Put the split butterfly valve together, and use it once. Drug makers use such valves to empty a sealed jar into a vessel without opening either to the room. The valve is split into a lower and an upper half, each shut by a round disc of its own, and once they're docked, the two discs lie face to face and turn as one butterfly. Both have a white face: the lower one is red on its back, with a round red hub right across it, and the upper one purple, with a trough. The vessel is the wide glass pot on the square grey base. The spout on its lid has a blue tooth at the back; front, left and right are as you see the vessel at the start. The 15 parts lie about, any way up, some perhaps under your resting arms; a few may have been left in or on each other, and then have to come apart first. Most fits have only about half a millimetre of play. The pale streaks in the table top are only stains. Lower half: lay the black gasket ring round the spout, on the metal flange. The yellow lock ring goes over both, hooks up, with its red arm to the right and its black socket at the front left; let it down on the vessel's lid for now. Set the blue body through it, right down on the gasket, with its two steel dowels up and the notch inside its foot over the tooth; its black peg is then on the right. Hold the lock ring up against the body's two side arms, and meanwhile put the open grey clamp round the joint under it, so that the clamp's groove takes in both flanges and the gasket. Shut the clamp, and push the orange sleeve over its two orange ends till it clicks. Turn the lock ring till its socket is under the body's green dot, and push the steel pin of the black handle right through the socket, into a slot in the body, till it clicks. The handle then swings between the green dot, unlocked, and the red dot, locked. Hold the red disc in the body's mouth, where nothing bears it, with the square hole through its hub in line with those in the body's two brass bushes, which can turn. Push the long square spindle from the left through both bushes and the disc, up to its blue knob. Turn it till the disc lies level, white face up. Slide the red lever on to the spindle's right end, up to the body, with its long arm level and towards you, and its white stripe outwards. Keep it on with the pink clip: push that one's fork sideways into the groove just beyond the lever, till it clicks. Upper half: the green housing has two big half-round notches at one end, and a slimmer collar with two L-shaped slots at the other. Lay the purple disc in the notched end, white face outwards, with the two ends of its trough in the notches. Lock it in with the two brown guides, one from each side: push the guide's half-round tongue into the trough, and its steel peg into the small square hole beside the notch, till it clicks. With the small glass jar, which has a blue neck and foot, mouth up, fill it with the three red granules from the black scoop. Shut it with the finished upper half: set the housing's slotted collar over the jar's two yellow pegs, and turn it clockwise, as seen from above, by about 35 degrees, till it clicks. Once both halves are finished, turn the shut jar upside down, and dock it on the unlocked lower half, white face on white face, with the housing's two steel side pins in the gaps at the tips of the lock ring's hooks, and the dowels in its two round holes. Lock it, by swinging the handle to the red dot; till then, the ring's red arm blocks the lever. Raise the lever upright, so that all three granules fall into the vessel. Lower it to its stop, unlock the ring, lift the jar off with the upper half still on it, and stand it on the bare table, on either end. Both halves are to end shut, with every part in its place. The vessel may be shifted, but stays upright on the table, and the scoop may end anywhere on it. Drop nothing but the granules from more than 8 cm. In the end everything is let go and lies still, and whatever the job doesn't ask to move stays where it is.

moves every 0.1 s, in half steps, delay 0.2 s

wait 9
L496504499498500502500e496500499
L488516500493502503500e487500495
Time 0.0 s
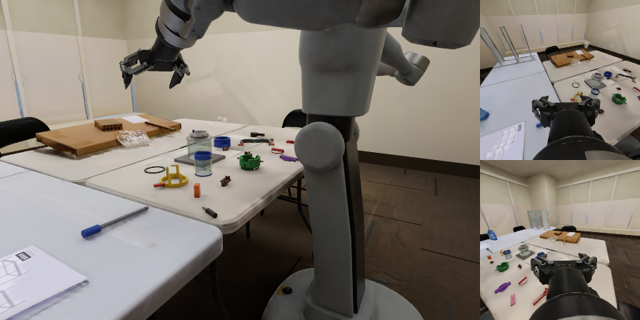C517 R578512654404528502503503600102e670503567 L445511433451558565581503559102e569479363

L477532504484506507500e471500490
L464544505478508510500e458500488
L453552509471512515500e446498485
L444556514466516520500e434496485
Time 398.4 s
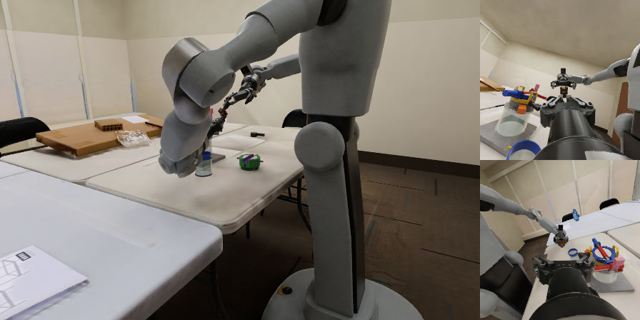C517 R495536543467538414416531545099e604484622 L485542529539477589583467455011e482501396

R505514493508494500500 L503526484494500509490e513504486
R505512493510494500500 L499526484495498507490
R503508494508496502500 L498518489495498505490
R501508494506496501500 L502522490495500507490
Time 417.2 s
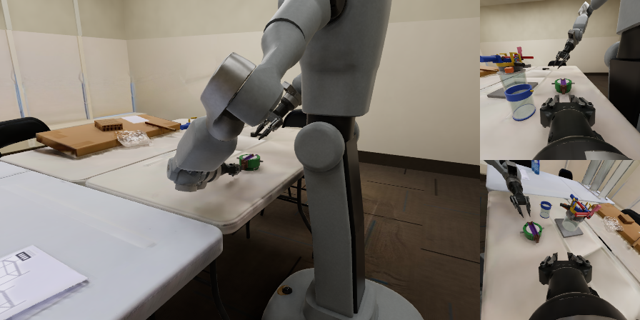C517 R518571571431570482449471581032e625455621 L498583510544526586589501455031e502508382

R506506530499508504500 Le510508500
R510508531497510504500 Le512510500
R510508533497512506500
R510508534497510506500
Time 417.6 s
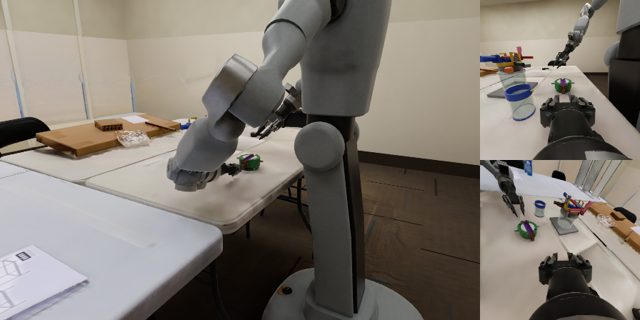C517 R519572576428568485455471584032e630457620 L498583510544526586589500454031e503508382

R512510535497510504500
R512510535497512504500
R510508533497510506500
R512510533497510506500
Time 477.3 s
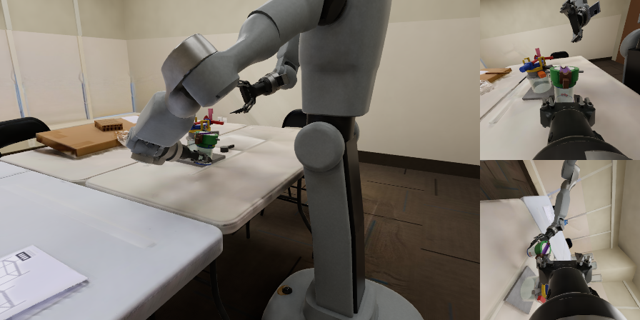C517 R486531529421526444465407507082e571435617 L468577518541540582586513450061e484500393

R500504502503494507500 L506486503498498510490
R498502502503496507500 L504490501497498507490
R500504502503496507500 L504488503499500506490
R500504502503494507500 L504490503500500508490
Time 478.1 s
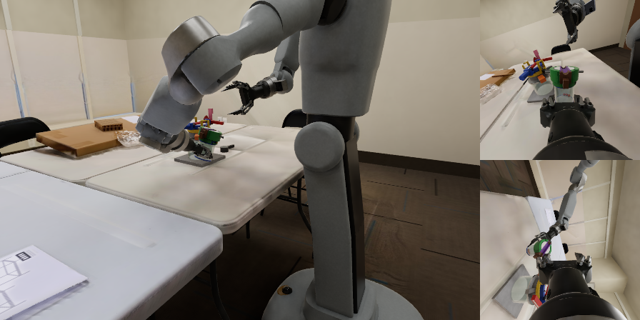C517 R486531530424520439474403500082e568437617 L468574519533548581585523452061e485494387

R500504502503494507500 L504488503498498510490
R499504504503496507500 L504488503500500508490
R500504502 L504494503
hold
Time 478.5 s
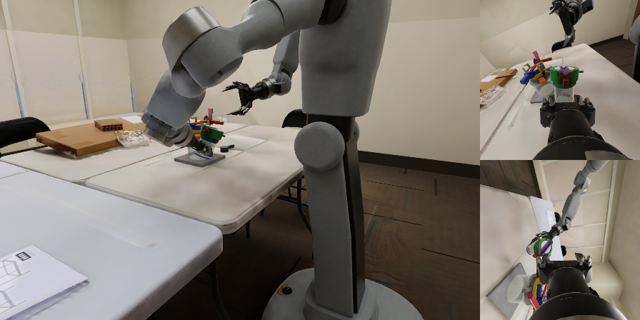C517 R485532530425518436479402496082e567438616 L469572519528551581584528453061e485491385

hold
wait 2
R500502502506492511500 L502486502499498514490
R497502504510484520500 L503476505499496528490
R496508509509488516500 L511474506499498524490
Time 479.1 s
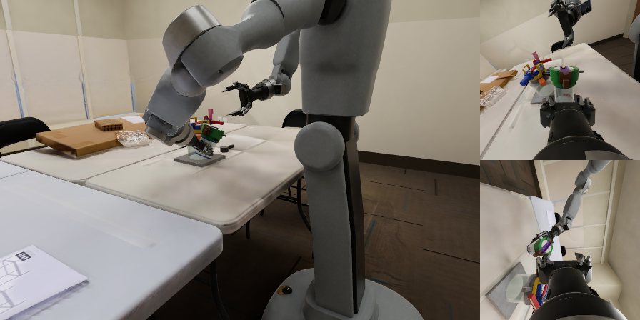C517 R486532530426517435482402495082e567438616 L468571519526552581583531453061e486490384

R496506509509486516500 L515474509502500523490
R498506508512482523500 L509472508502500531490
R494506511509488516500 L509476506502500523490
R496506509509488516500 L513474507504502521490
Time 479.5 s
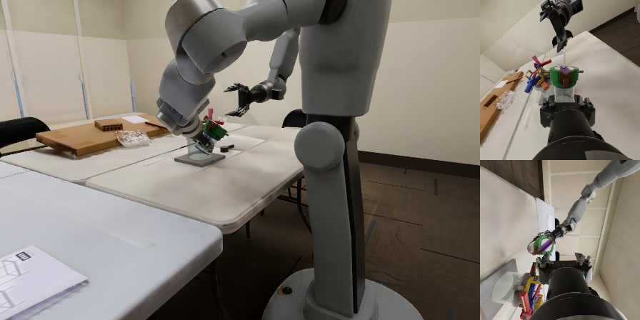C517 R485532530432511428497401487082e564440616 L468567520513557581576547455061e487485381

R501500506512482523500 L505474505506502530490
R498504510509488516500 L509480504506502524490
R498500512509488516500e500510502 L515482505506502522490
R502496509512482523500e498510502 L507478505506504530490
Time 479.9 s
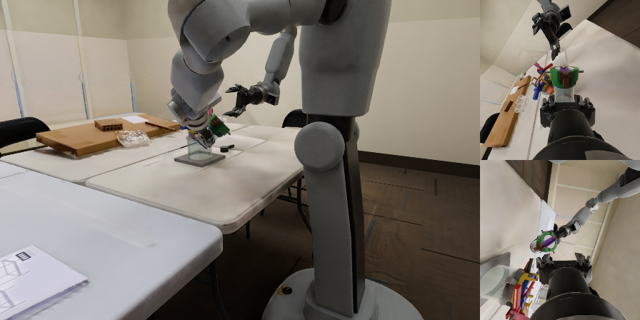C517 R485532532439508421513403480082e561442615 L468561522503555583565562457061e489480378

R496494511509488518500 L509482504504504521490
R498496510509488518500 L509480504508504520490
R505492507512482523500 L507476503511506529490
R498494510509488516500 L510486502506504520490
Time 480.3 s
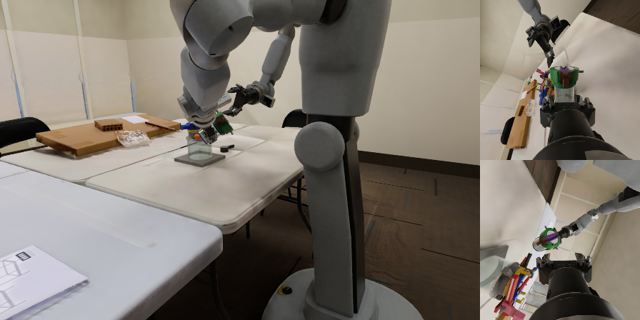C517 R486532533447506416528407476082e560443615 L469557523495551586552575459061e489478377

R495496507503496507500 L509484504509506518490
Re511508508 L505478505513510527490
Re515508509 L506486501508506520490
L504486501509508518490
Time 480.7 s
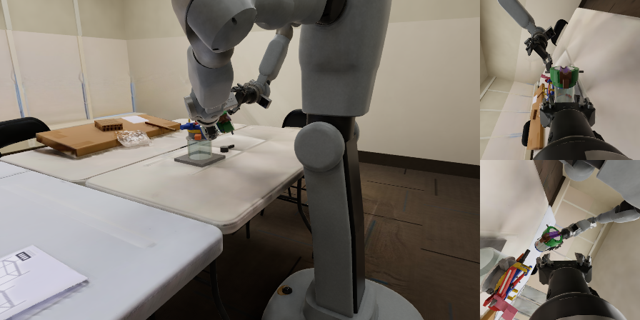C517 R486531534452505412538411474082e559443614 L470552525490543590535586463061e490477376

L506476503513512525490
L502488500509508518490
L502490500509510516490
L503478505516514523490
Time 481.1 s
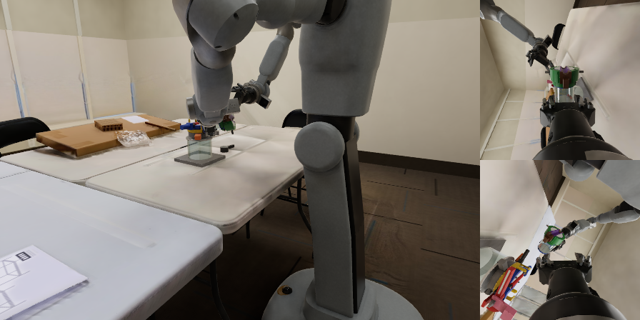C517 R486531534452505412538411475082e560444615 L471547526491533594518593469061e491476375

L500488500509508516490
Re511506506 L500490500509510516490e493498505
Re513506507 L503478505516518523490
L498488502511512514490
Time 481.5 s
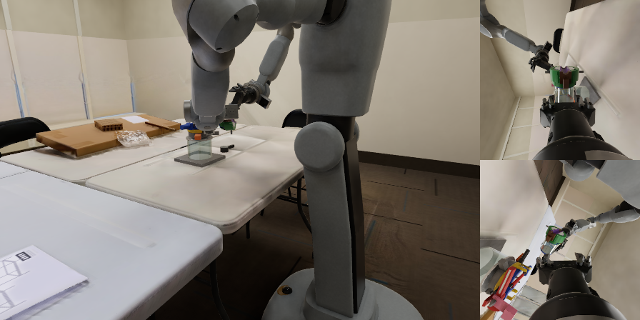C517 R486531534452505412538411474082e561444615 L473543526495524597503597476061e491477375

L496488501511512514490
L501480504515518519490
L495486503509512514490
L491486502510512512490
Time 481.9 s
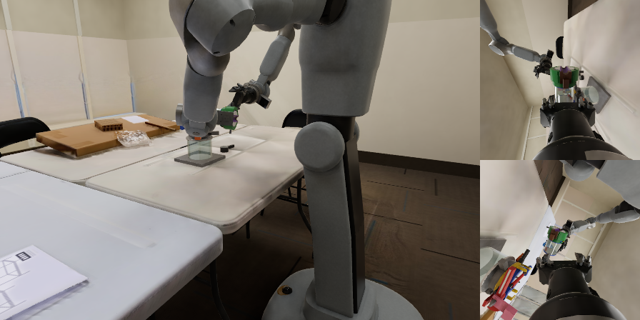C517 R486531534452505412538411475082e562445616 L474539527504514599488598487061e489479377

L499478504513518515490
L493482505513514515490
L491484502512514512490
L495486503510516510490
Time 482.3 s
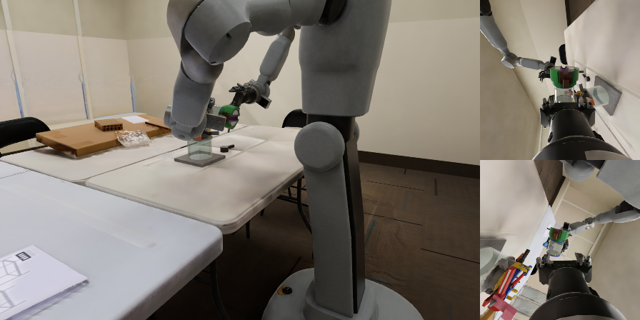C517 R486531534452505412538411474082e562445616 L475535528515506599477597497061e488482379

L491484504510512510490
Re509506506 L493486503508510510490
Re511506506 L496488501507512507490
L493488503507512505490
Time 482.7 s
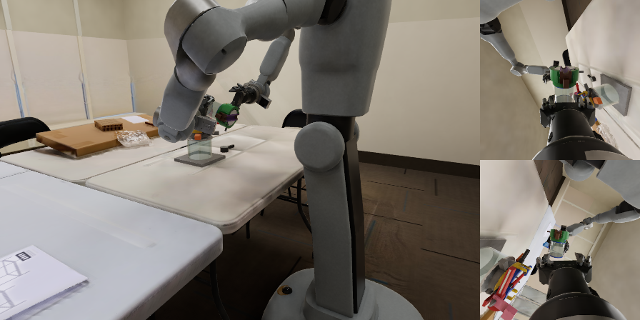C517 R486531534452505412538411474082e562445616 L476533529526500597470595507061e487486382

L493488503507510505490
L493490503507508505490
L493490503507508505490
L495490503505508505490
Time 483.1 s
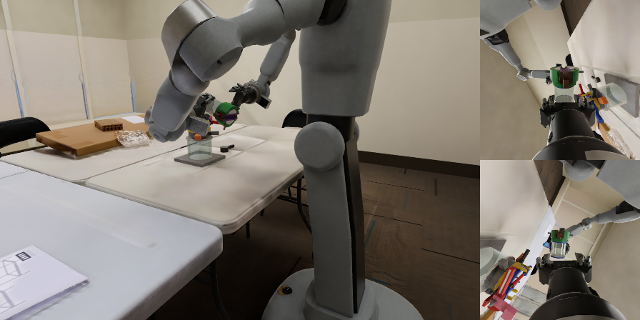C517 R486531534452505412538411474082e563446617 L476530529534497594468594515061e485489384

L496490501505508505490e487500514
L496488501507508505490
L498492502505510505490
L498494502505510505490
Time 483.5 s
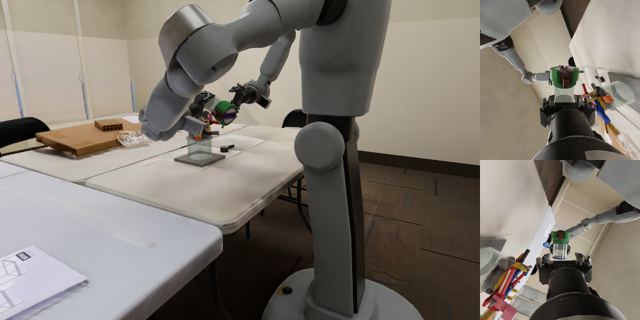C517 R486531534452505412538411474082e563446617 L476528529540494591466592521061e483490387

L495492503505508505490
L495492503505508505490
L498492502504508503490
L496496501
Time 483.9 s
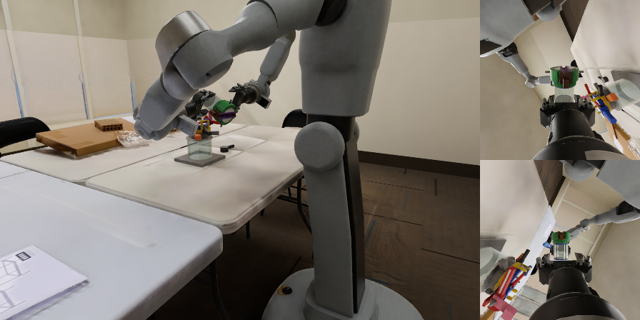C517 R486531534452505412538411474082e563446617 L477527529547492588464589527061e481492390

hold
hold
hold
hold
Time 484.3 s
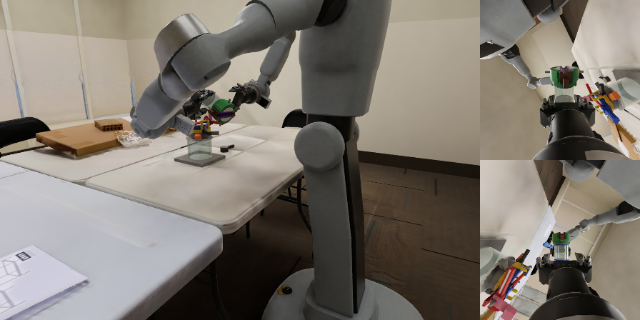C517 R486531534452505412538411474082e563446616 L476526530550492586464589529061e480493392

R489502473503502496500
R479504451505504493500
R482496446
R486496457
R484500466
R488500469
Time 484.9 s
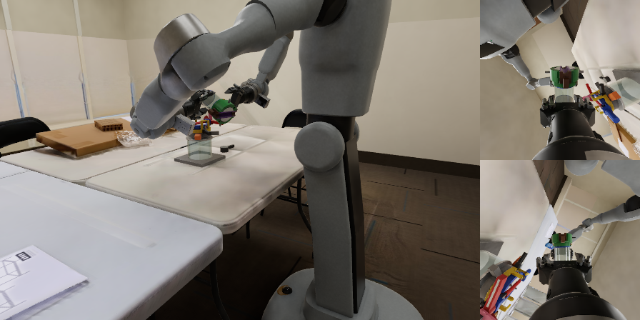C517 R482532527451509413534411471082e560445615 L476526530550492586464589529061e480493392

R489500475
R492500480
R493500482
R493500484
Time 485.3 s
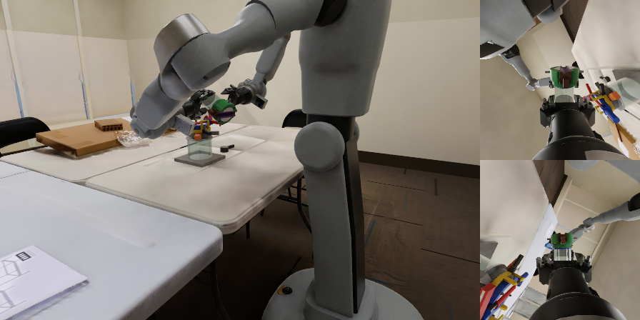C517 R480532522451509413534410472082e557446613 L476526530550492586464589529061e480493392

R495500485
R493500484
R494500487
R498500491500500500460
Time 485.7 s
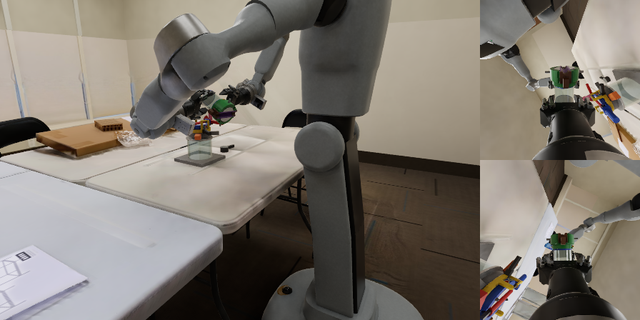C517 R478532520451509413534410472082e555447612 L476526530550492586464589529061e480493392

R499500496500500500460
R500500498500500500460
R500500498500500500460
R500500498500500500460
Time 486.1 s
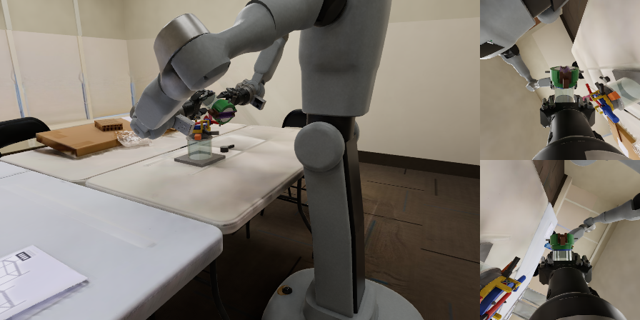C517 R478532518451509413534410472061e554447612 L476526530550492586464589529061e480493392

R500500498500500500460
hold
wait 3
L502500500502500500514
L502500500502500500514
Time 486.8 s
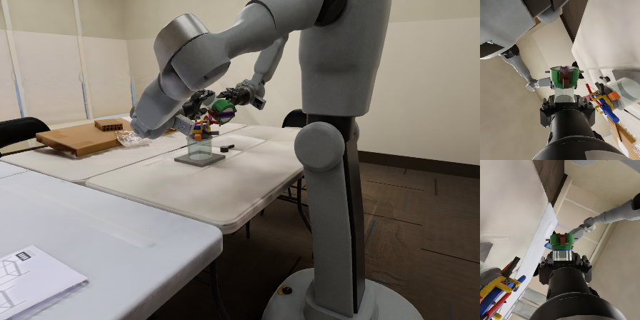C517 R478532518451509413534410472061e554447612 L476526530550492586464589529061e480493392

L502500500500500500512
L498506498
L498508498
L498508498
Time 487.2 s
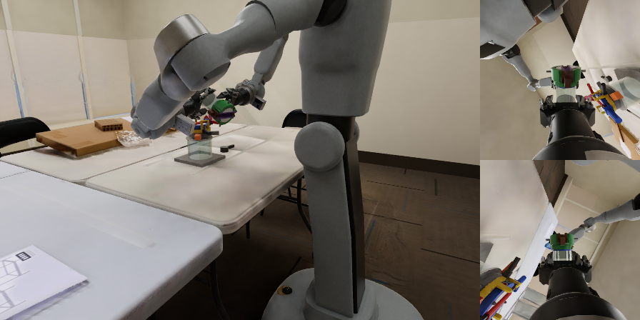C517 R478533518451509413534411471061e554447612 L477525530550490586465588530073e480493392

L498508498
L498508498
L498508498
L498506498
L498504498
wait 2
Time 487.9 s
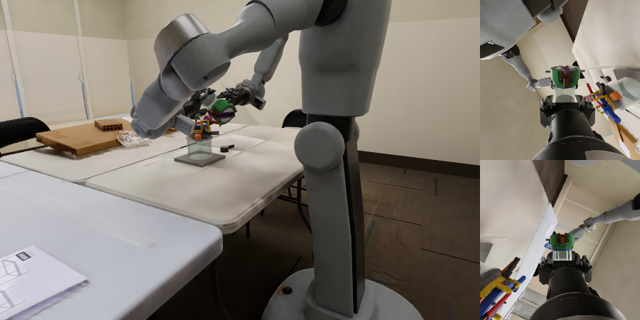C517 R478532518451509413534410471061e554447612 L477525530550491586464589530073e480493392

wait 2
L494502491
L489502482
R502500502 L485502475
R503498507 L487502475
R504500511 L485504475
R504500511 L487504475
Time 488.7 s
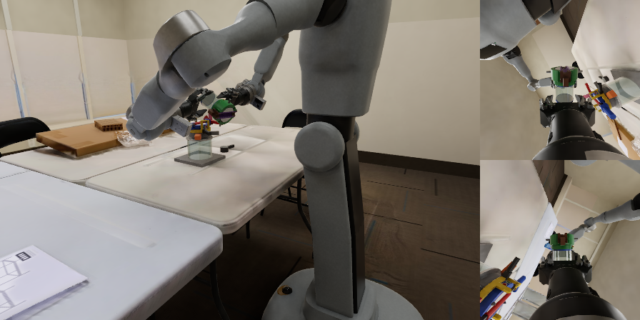C517 R478532518451509413534410472061e554447612 L474526526550492586464589529073e480492391

R497498516507500505490 L487504475
R488496522510498510490 L487504475e494482497
R482494527511500514490 L485502475e494482497
R481496527513500515490 L482500476
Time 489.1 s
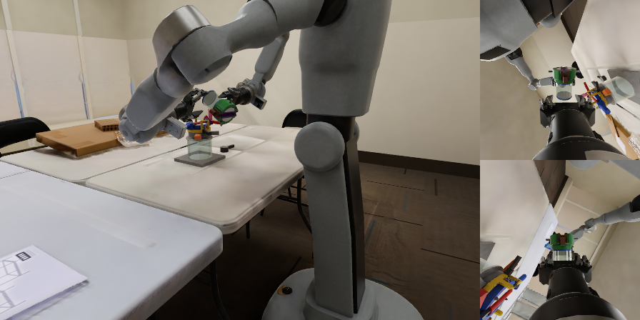C517 R479532520452510413536412470061e555446612 L471526521550491586464589529073e481490389

R488496518508500510490 L489500484
R484496521508500510490 L491500484
R485496524510498512490 L488498479
R480492529511500514490 L485500475
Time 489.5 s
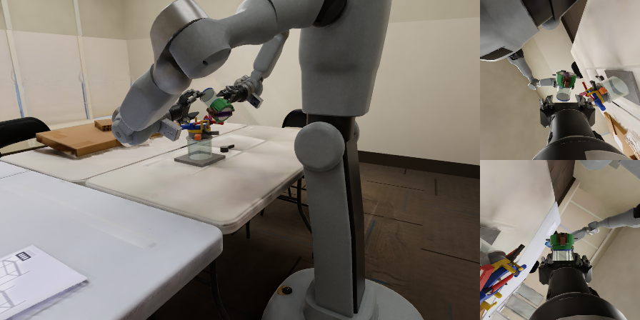C517 R476531524451511413544417465061e556444612 L469527516549492587464589529073e480487388

R480492529513500515490 L485500475
R486496520508500510490 L489500484
R484496521508500510490 L495500495
R483494523510500512490
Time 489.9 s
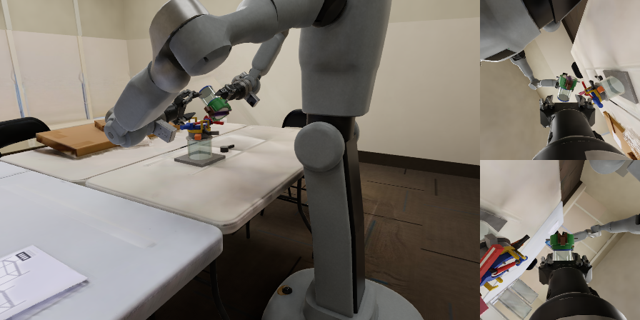C517 R473530529451513414551424460061e556442612 L466527512549492587464589529073e481486388

R480490529512500512490
R480490529512500512490
R483492523510500510490
R484494521510500512490
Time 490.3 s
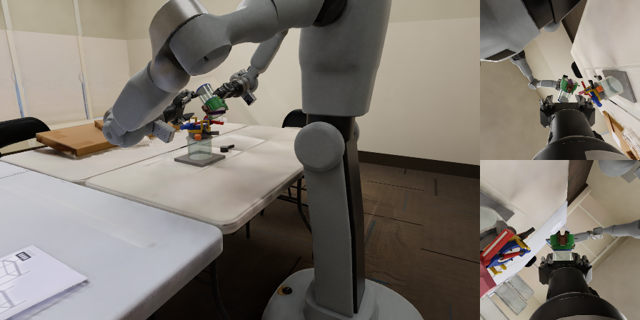C517 R471528533451515414557431456061e556440612 L465527511549492587464589529073e481486387

R481492525509498514490e506498503
R480492529512498512490 Le493490503
R478490530511500514490 Le493490503
R483492523508502512490
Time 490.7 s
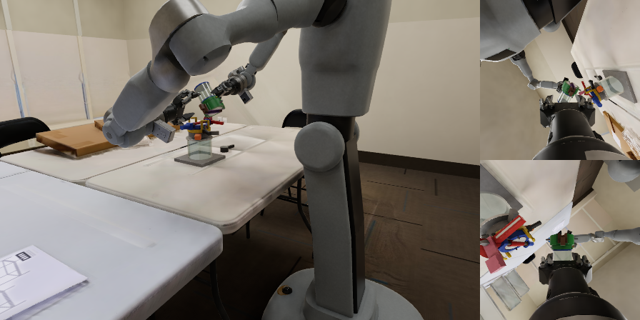C517 R468527537451517414563439452061e557439612 L466527511550491586464589529073e481486388

R483494525508502510490
R482494527512500512490
R477492532513500517490
R478494528513500515490e511504506
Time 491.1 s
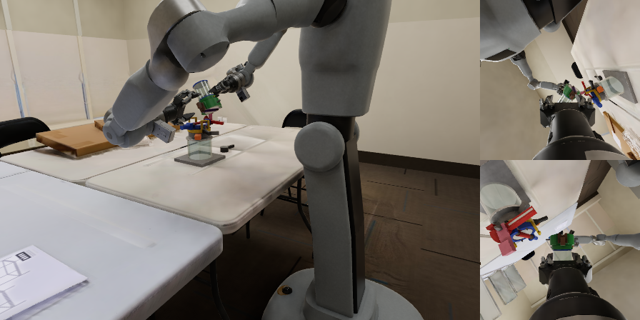C517 R466526541451518415568447449061e558438612 L466527511550492586464589529073e480485388

R478496528513500515490e513506509
R476494530513500517490
R478498530515500517490
R483498523510500512490
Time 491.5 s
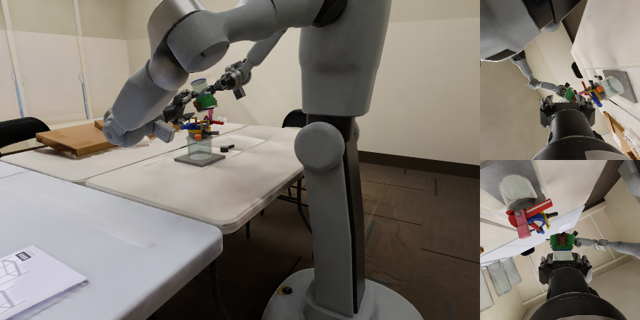C517 R462525546450521416574459446061e559438613 L466527511550492586464589529073e480485388

R486502520509500514490e514514511
R486506518513500517490e517520516
R482504521511502516490
R484500517509500514490
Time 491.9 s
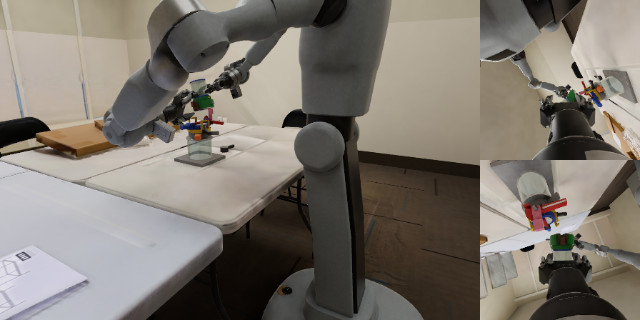C517 R460525550449523417578472444061e560439613 L466527511550492586464589529073e480485388

R487506516510500512490
R490510510510500512490e518526514
R492512509508500510490e525532519
R488504512504502509490
